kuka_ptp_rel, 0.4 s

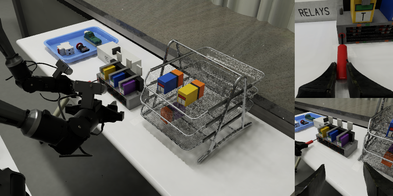R joints -16 71 -26 -80 -56 50, 304 -203 192, 73 61 -31, 64 -76 1, 53. L joints -41 119 -38 -50 -51 14, 382 136 28, 89 4 -45, 2 -100 -5, 15. Camera 4 -789 704, 49 63 -61, 79 -61 1

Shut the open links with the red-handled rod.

R: GRIP(54.1)
L: PTP_REL {A1 1.62, A2 0.65, A3 -1.99, A4 0.95, A5 1.19, A6 0.96}
L: GRIP(0.0)
